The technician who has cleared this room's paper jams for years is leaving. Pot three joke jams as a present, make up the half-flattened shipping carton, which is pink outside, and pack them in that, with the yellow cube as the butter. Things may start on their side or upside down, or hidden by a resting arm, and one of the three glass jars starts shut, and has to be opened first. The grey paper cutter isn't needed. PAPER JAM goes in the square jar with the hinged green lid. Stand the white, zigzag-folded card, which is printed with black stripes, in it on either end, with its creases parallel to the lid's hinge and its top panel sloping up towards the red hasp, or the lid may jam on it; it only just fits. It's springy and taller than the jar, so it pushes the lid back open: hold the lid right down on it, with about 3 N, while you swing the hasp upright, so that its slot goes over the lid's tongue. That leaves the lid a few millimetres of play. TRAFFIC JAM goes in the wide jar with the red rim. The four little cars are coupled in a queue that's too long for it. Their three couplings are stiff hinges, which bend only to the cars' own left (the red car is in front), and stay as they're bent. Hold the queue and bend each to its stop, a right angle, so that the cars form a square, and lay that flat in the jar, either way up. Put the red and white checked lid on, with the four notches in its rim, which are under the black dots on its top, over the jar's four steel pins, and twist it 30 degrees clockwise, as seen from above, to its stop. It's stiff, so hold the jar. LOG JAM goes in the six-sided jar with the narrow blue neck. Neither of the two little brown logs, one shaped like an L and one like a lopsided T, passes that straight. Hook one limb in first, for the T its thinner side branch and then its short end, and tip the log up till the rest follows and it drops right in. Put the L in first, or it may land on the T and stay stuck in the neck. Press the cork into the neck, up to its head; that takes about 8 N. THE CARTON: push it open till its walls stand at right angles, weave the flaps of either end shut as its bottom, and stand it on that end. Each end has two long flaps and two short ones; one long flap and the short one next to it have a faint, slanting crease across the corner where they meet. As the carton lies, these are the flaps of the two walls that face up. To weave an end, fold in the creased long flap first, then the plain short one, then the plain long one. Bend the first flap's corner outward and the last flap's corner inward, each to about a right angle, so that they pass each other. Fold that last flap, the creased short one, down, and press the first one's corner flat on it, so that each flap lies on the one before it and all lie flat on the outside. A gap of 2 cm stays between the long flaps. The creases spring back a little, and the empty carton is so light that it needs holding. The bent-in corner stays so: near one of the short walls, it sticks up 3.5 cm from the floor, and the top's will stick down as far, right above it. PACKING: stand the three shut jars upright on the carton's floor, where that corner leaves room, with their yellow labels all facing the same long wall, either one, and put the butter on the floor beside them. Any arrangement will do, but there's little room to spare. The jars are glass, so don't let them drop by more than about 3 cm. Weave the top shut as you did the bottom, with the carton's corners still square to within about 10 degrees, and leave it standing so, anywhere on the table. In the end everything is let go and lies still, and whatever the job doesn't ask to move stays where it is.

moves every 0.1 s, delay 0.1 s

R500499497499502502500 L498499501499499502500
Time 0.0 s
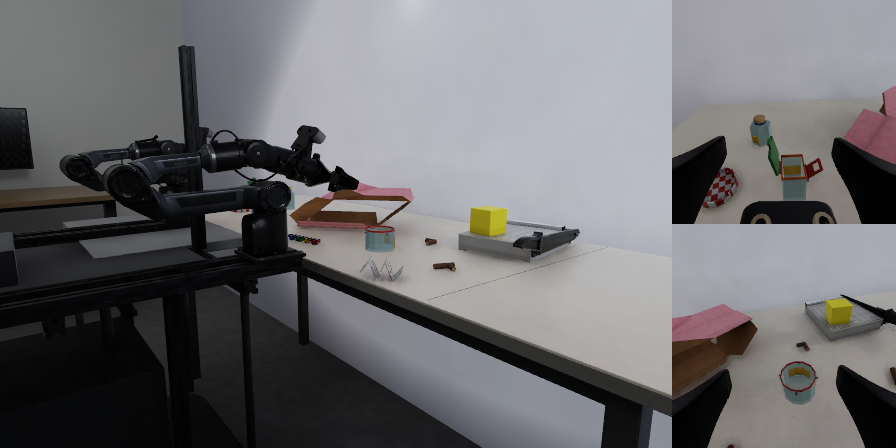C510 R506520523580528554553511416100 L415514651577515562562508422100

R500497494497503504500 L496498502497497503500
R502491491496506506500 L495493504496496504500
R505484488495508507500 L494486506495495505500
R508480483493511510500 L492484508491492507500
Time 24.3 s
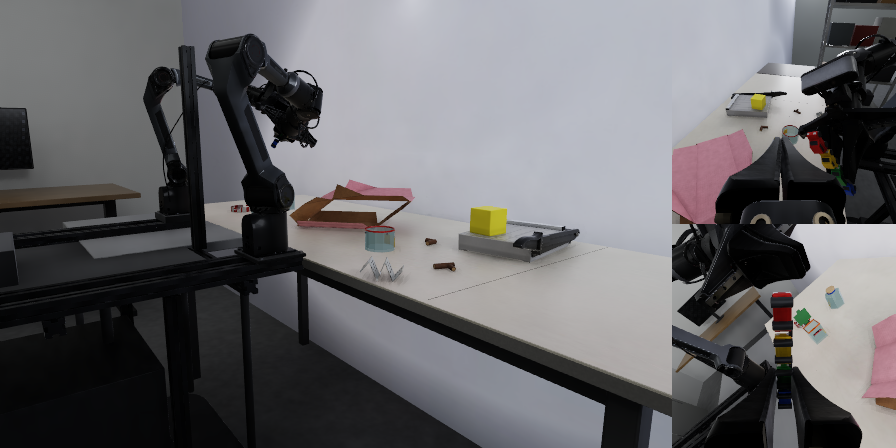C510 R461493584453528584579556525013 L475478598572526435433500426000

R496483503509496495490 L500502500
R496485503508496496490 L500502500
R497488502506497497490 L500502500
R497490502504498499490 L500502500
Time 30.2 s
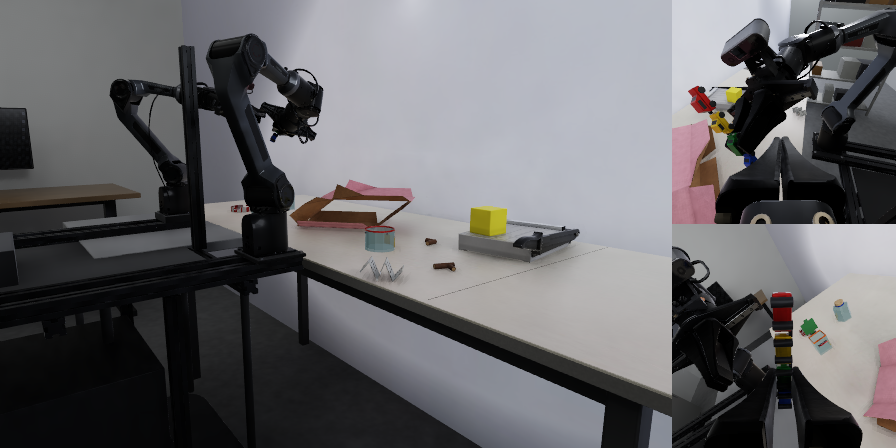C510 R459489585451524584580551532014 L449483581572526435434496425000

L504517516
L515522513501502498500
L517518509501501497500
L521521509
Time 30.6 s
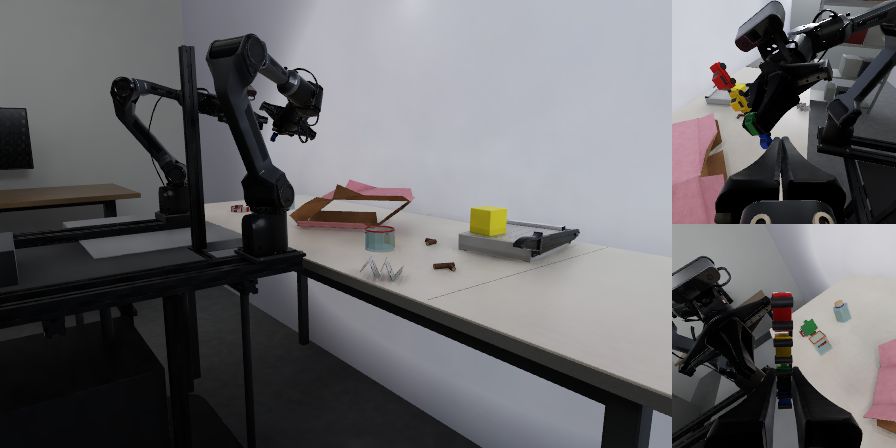C510 R459489585451524584580550532014 L452490586571526435433497426000

L524525510
L523522508
L524522505
L525518501502501502500
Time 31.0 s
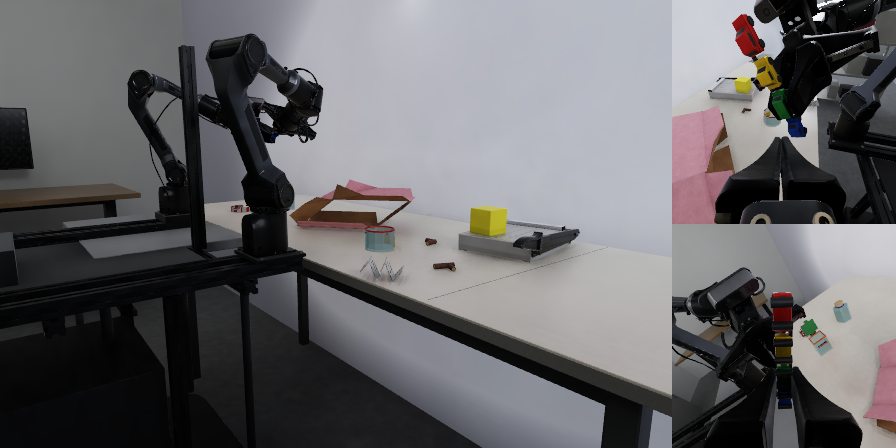C510 R459489585451524584580550532014 L460499589571527435434496425000

L518510500
L511501500
L505497500
L503496499
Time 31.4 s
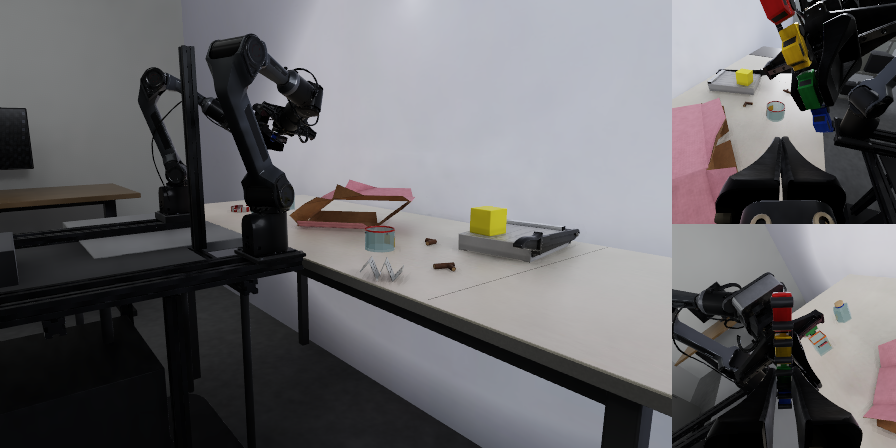C510 R459489585451524584580550533014 L464502589570530435434495425000

L502496499
L502496500
L502496500
L502496500
L502496500
L502496500
L502496500
L502496500
L502497500
hold
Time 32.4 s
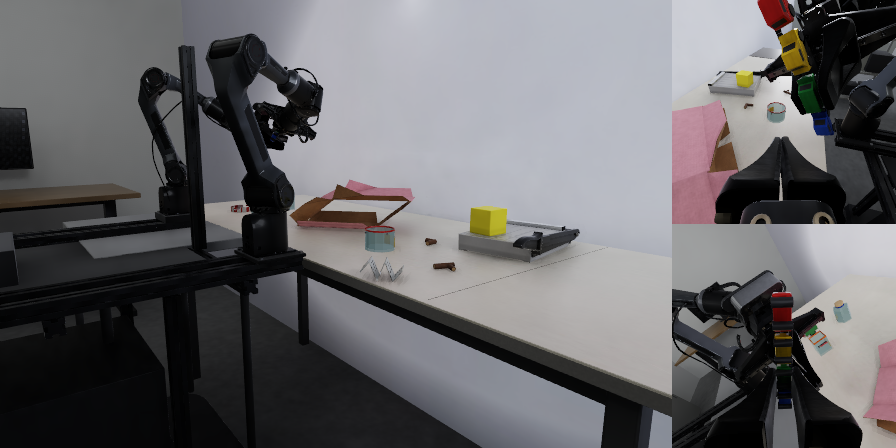C510 R459489585451524584580550533014 L464501589570529435433496426000

hold
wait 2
R501495499503500497490
R502491497507500493490
R503484496511500489490 L498491499
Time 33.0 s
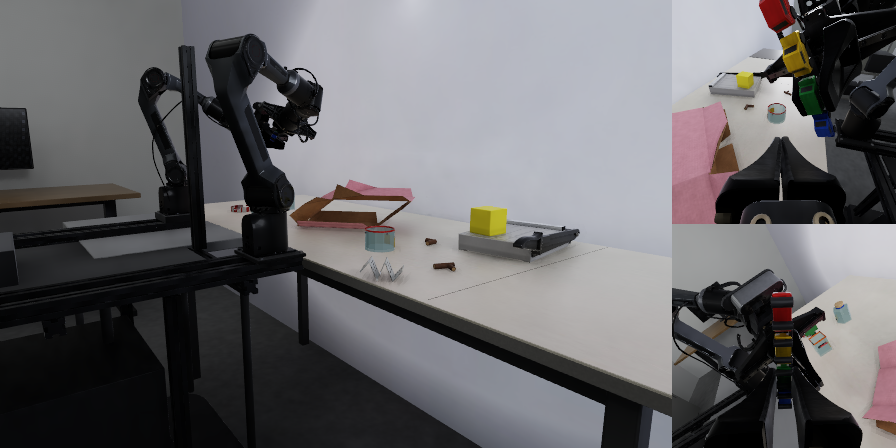C510 R459487585451523584581547534014 L465501589570529435433497426000

R505480495514500486490 L496482498500501501500
R506480495514500486490 L493469497501502501500
R505481495513500487490 L491460496
R504483496511500489490 L490460495501502501500
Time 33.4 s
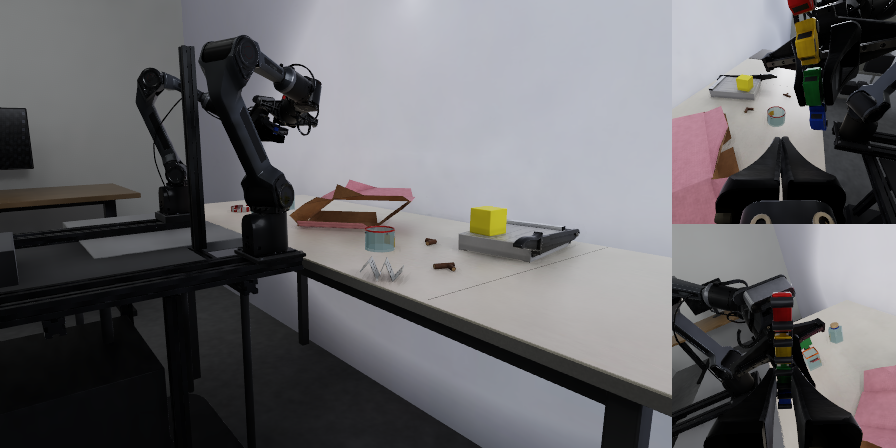C510 R461481583454518587587527540014 L464493589570530435433498426000

R504484496510500491490 L489460493501503502500
R504485496510500491490 L488460492501503502500
R504485496510500492490 L487458491501503502500
R502489498507501494490 L489469493500502502500
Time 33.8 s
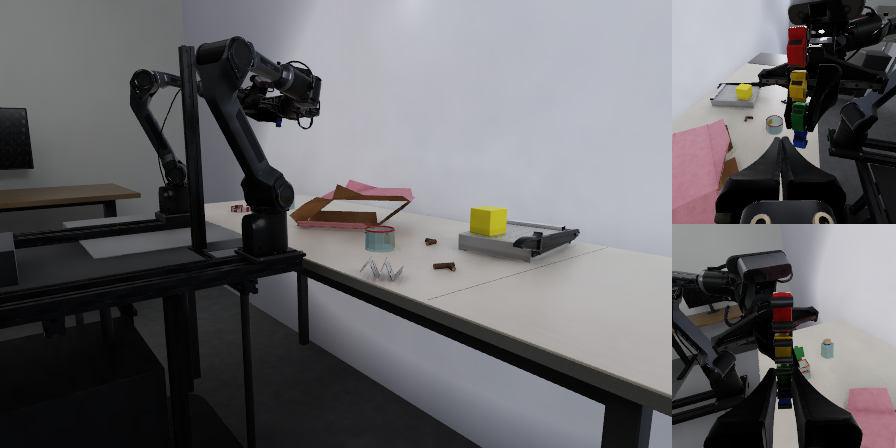C510 R462477582456513589589512543014 L463479587569531435431499427000

R502491498505501496490 L490469493500502502500
R502493499504501497490 L490469492501502502500
R503494499504501497490 L491467492501502502500
R503495500504501498490 L491474493500502502500
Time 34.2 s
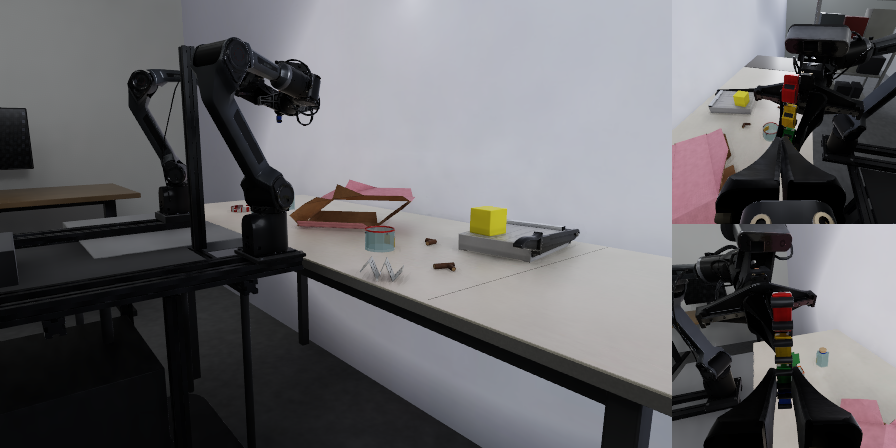C510 R462474581456511589590505543014 L462468585568532434430499428000

R503496500 L492479495
R502498500 L493484495500502502500
R502499500 L495486496
L496489496
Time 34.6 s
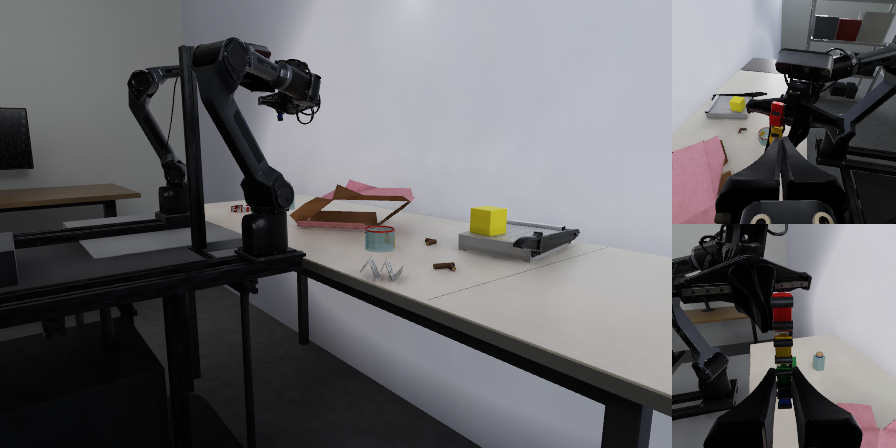C510 R462474581457510590590502543014 L460460583566532432428499430000

L497493497
L498495498
L498496499501500503500
L499496498
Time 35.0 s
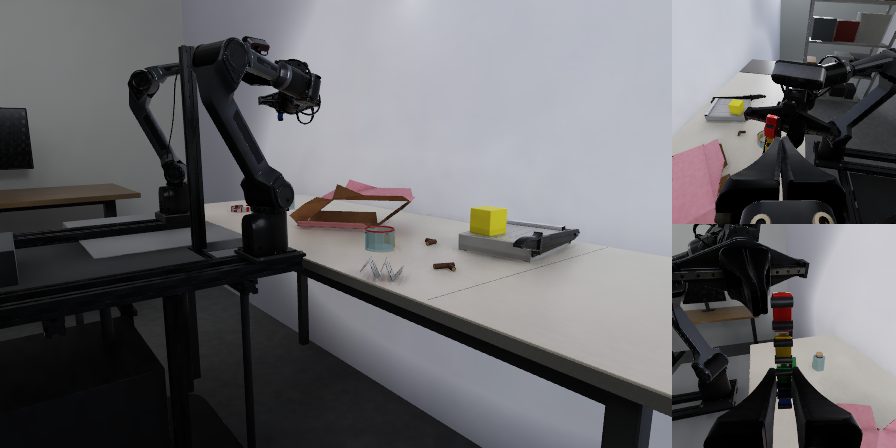C510 R462473581457509590590503543014 L459457582566532432428499430000

L498495498
L499497499
hold
L499503500
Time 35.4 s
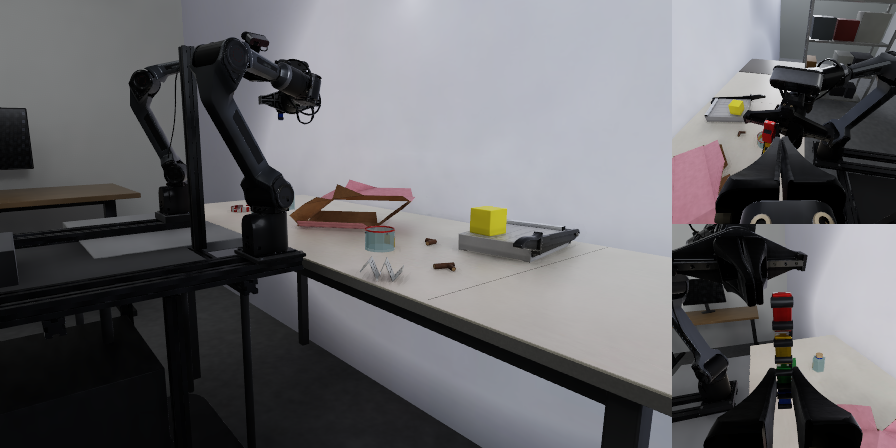C510 R463473581457509590590503543014 L459455582565533432428499430000

L499503500
L499503500
L499503500
L499503500
L499503500
L499503500
L499503500
L499502500
L499502500
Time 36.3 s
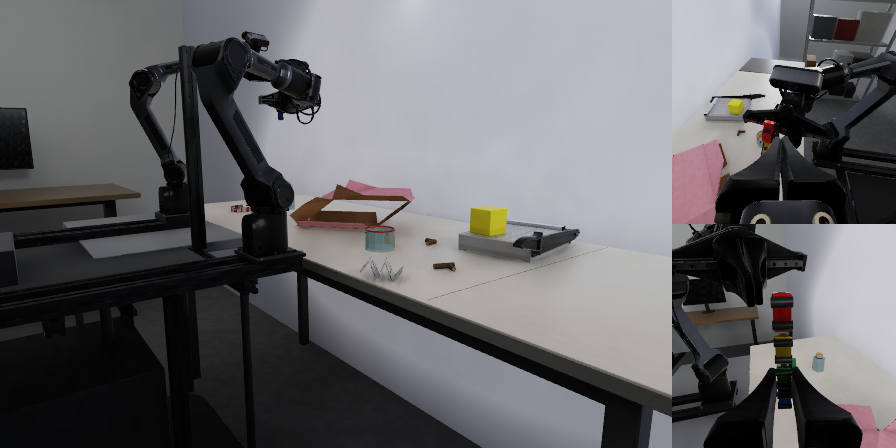C510 R463473581457509590590503543014 L459455582565534432428498430000

L500502500
L500502500
L499502500
L499502501
L500502501
L502502495
L505502489
L510502485
L515501484
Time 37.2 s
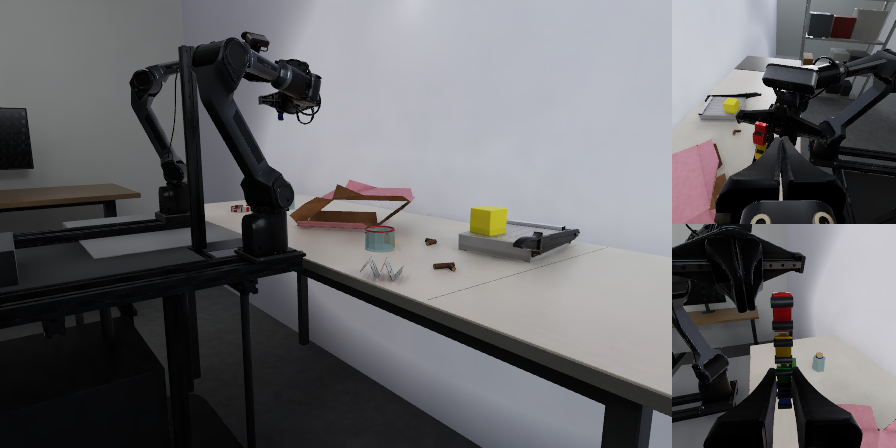C510 R463473581457509590590503543014 L459456578563535431427498432000

L520499494
L523497504
L524496510
L524496512
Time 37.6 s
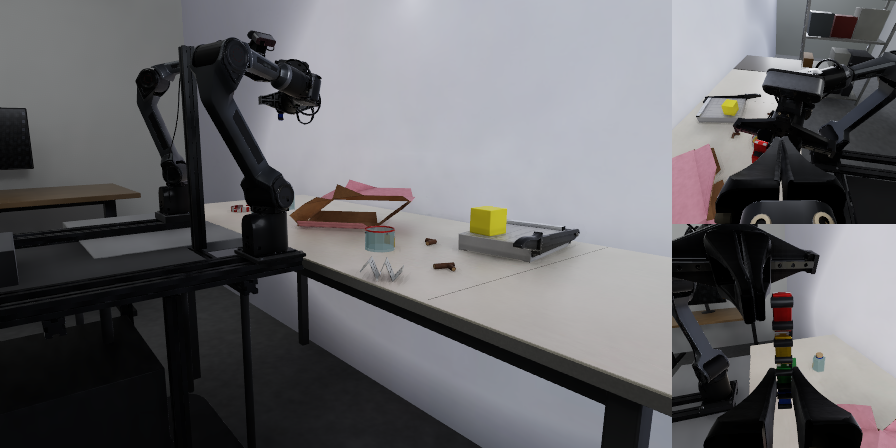C510 R463473581457509590590503543014 L465456576564535431427498431000

L523499513
L522501513
L520506513500500499500
L519509512
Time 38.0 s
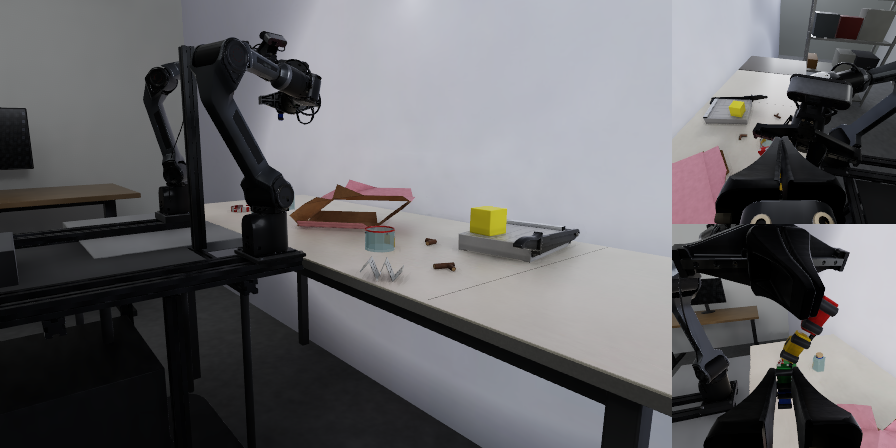C510 R463473581457509590590503543014 L473457580564535432428498431000

L517512511
L516515511
L514517511
L514521511
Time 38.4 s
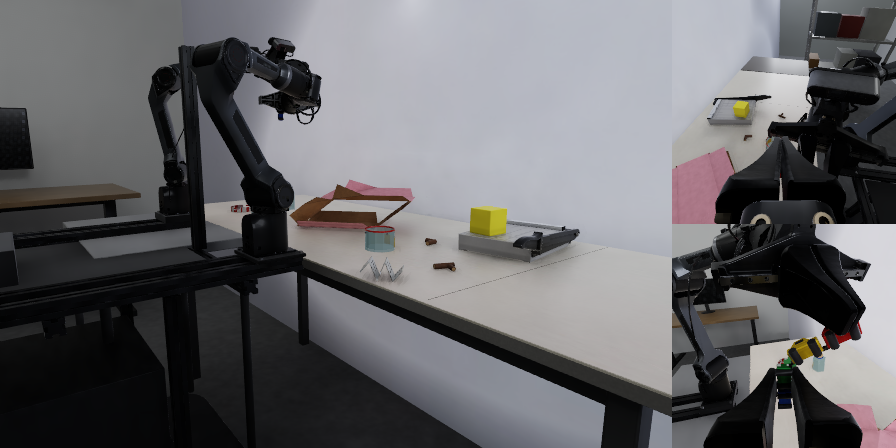C510 R463473581457509590590503543014 L478461582564534431427499432000

L513523511
L513523511
L510524510
L507526508
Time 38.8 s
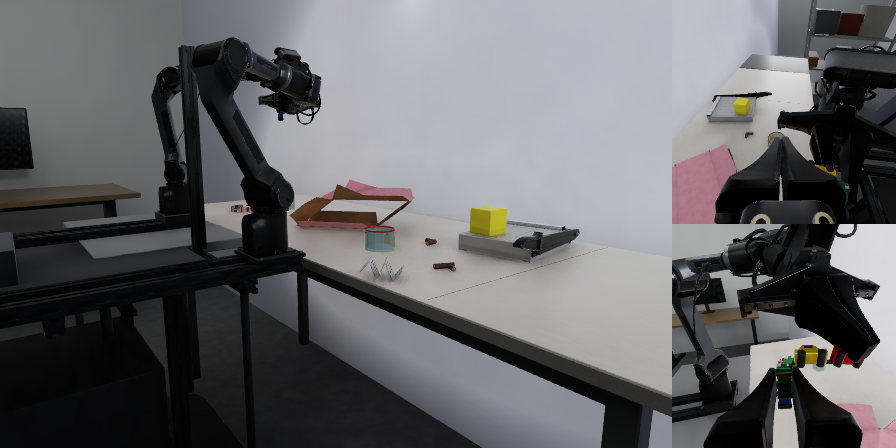C510 R463474581457509590590504543014 L481467584563534430426499432000

L501528506
R500498500 L497527503
L492518500
L489507498
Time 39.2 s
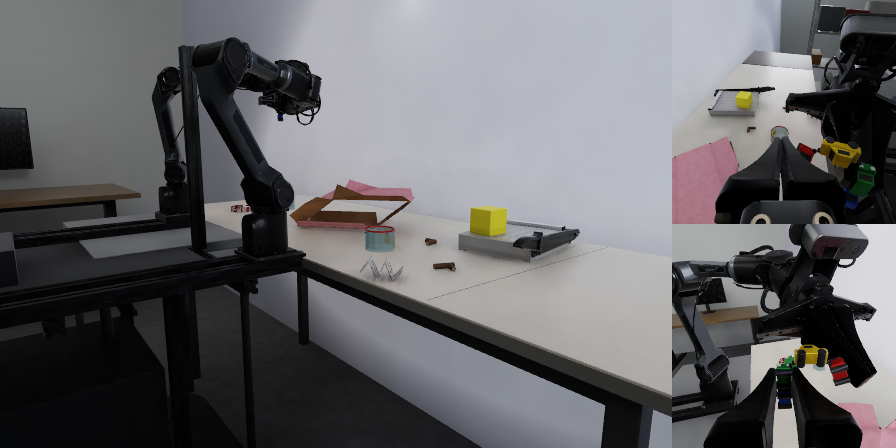C510 R462474581457509590590504543014 L481476586564535432428497431000

L489499497
L491496496
L493497496
L494497496
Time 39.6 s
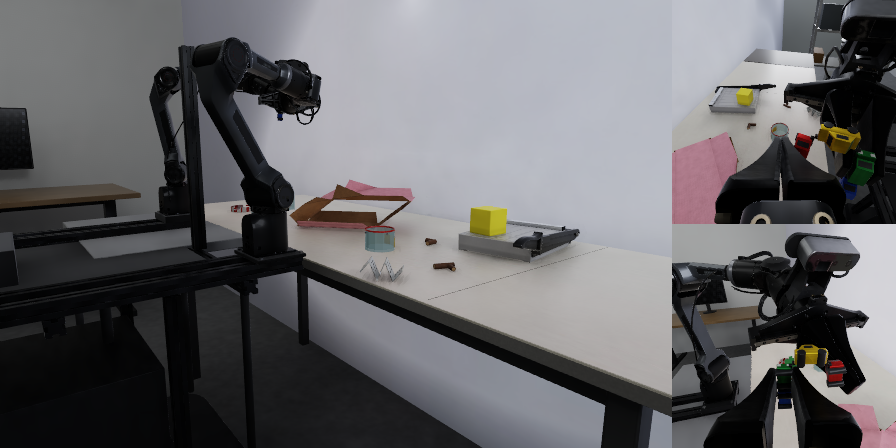C510 R462473581456509590590503543014 L480476586565535433429498430000

L500497499
L505497502
L504497510
L502497519
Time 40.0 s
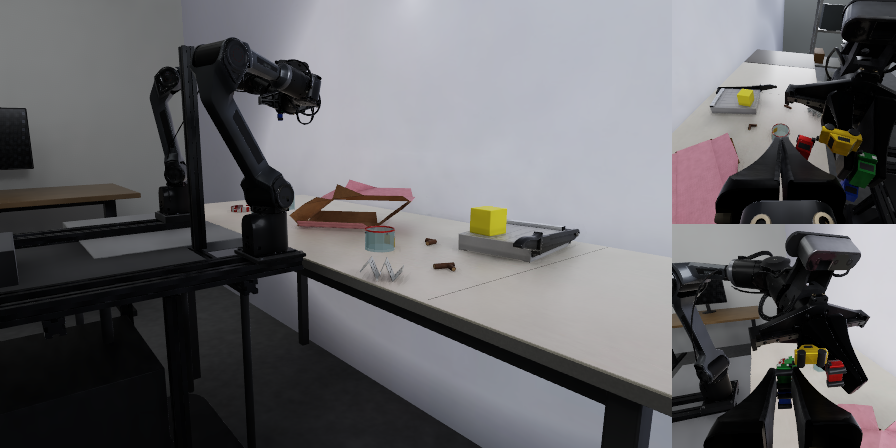C510 R462473581457509590590503543014 L481476586565535432428498430000

L489500519
L478502514
L467507501
L460509491
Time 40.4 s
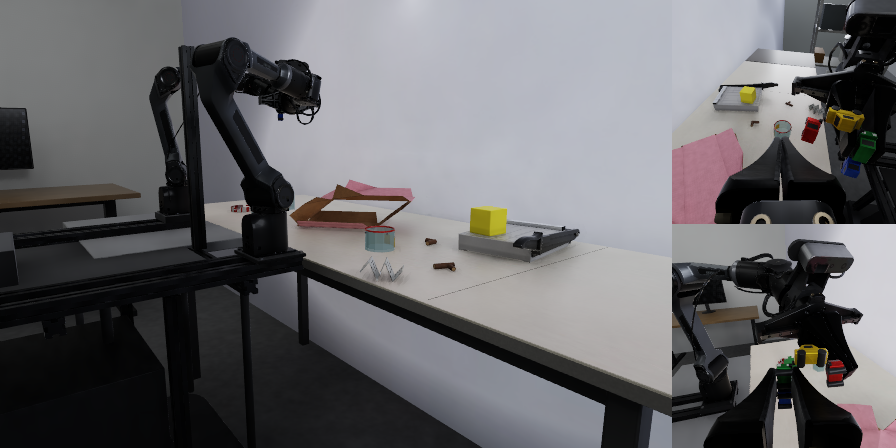C510 R462473581457509590590503543014 L476477591565535433429498430000

L468507490
L468507487
L466509485
L473507489
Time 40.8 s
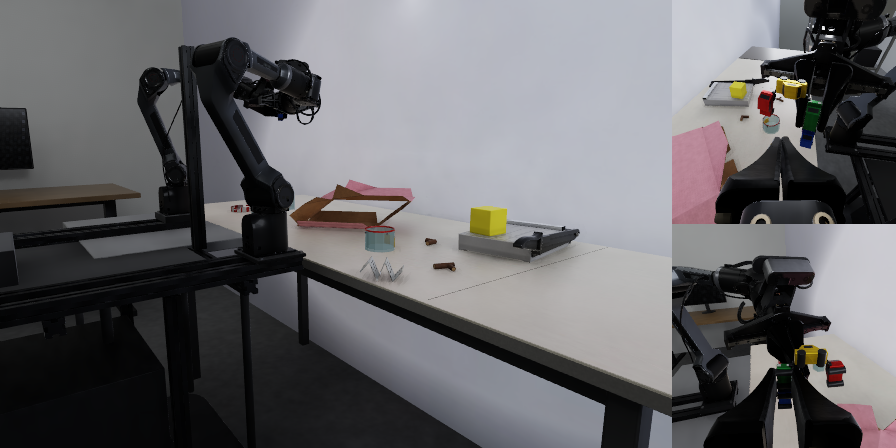C510 R462473581457509590590503543014 L464481586563535431427497432000

L481506486
L487505483
L496504480
L504502480
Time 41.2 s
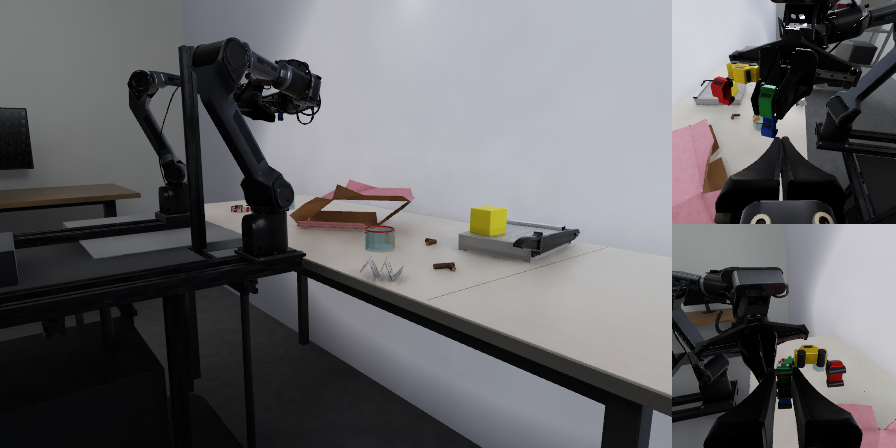C510 R462473581457509590590503543014 L459483580563535431426499433000

L512504491498497501500
L516508502498497501500
L520509509
L521508511
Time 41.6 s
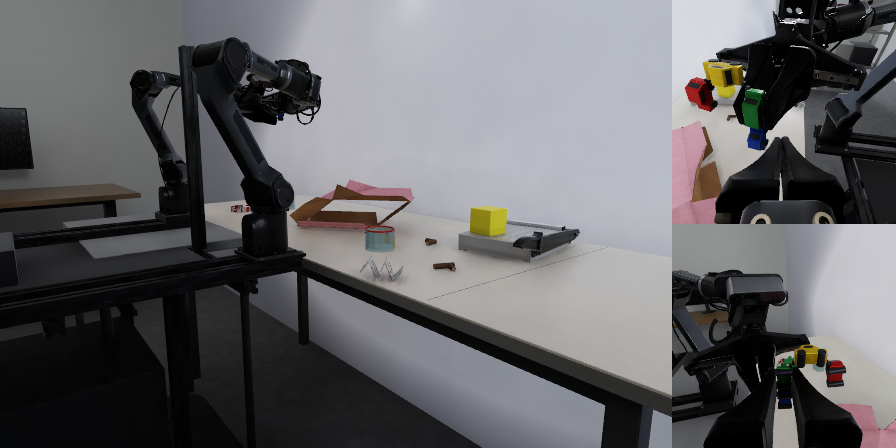C510 R462473581457509590590503543014 L463485577563535431427497432000

L522503512
L523498513
L519491511
L515487509
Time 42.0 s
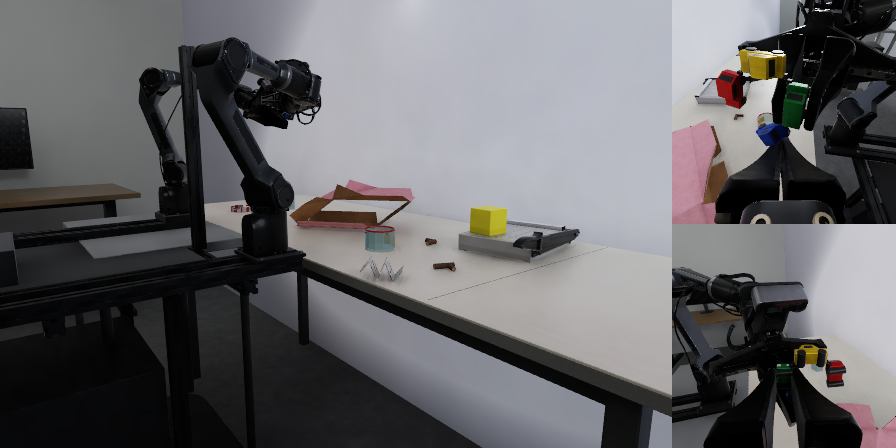C510 R463473582458509590591503542014 L470486581564535432428498431000

R498500499 L508485505
R498501499 L503486503
R498502499 L501489502
R498503499 L501491502
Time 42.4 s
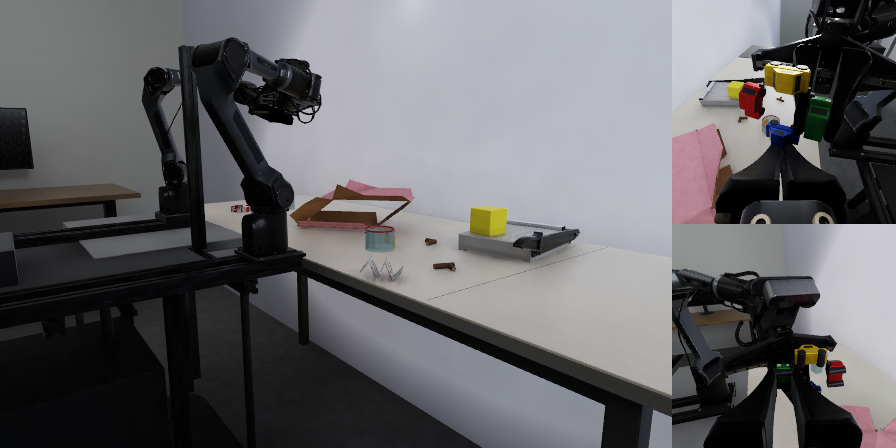C510 R463472582458508590591503542014 L472484582564536432428498431000

R498505499 L501492502
R498505499 L501492502
R497505499 L501500502
R497505499 L500508502
R497505499 L500508502
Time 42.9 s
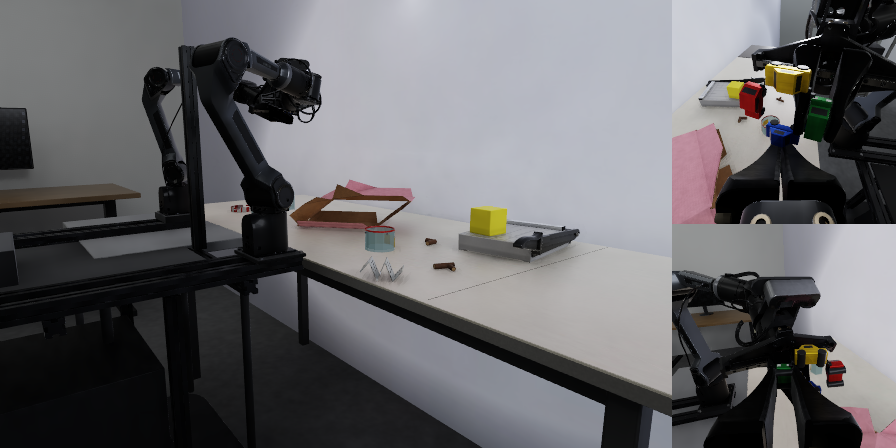C510 R463472582458507591591503542014 L472484582564535432427498431000

R498505499 L498508508
R498505499 L496507513
R498505499 L494507515
R498504500 L492505511
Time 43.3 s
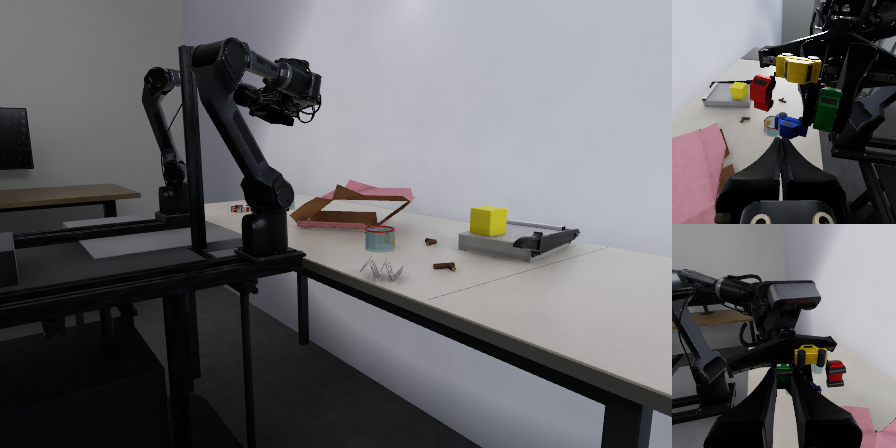C510 R463472582458508590591502542014 L472486585565534433429498430000

R499504500 L492503507
R499504500 L492502506
R499504500 L492501507
R499504500 L492501507
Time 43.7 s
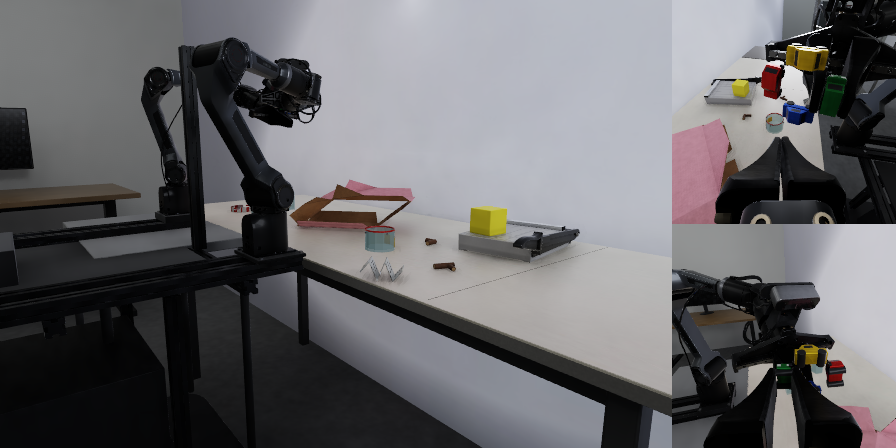C510 R463472582458508590591503542014 L471486587565534432429498430000

R499504500 L492501507
R499504500 L493502504
R499503500 L494502501
R500502500 L494503500
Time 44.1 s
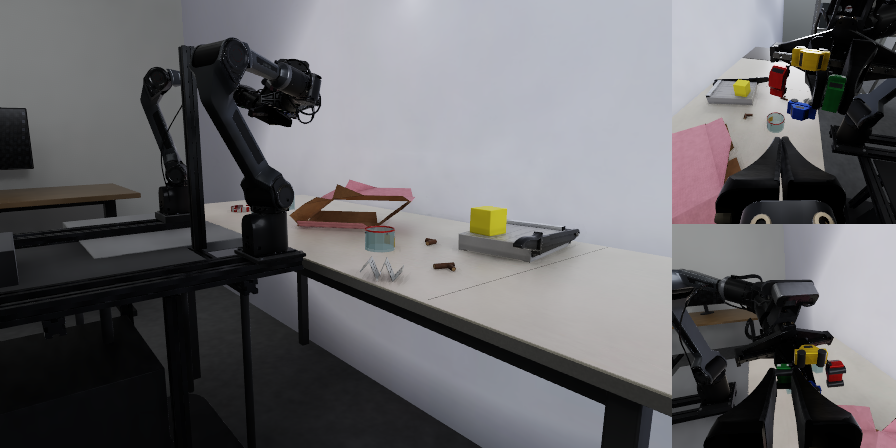C510 R463473581458508590591503542014 L470485589565534432429498430000

L494503500
L495503500
L495502500
L495502500
L495502500
L495502500
L495502500
L496502500
L498502500
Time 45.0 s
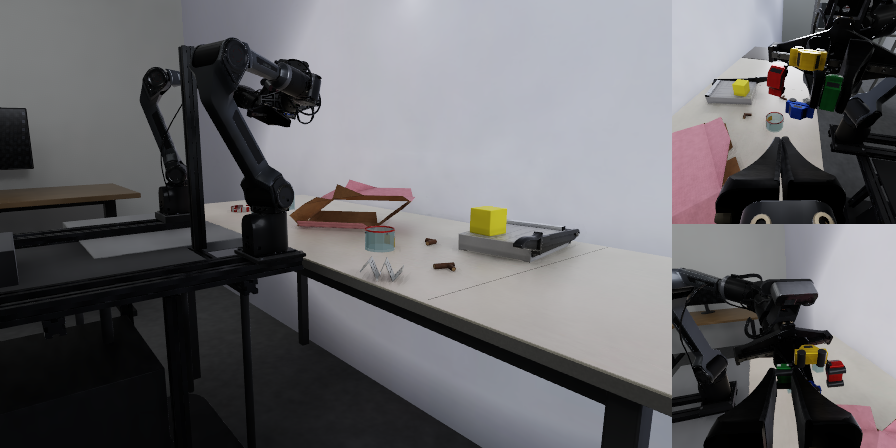C510 R463473581457508590590503543014 L469486589565534432428497430000

hold
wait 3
L504495502
L509489503
L518480506
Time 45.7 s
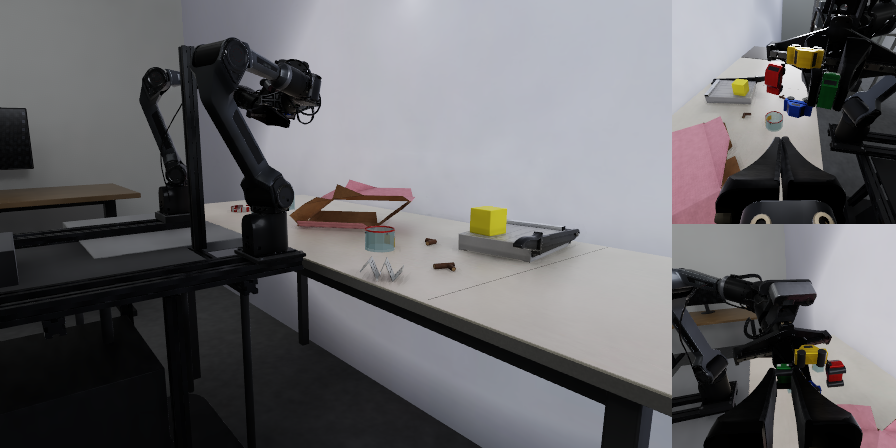C510 R463473581457509590590503543014 L469485589565534432428499431000

L526475509500500500500
L529475507
L528476504
L524485493
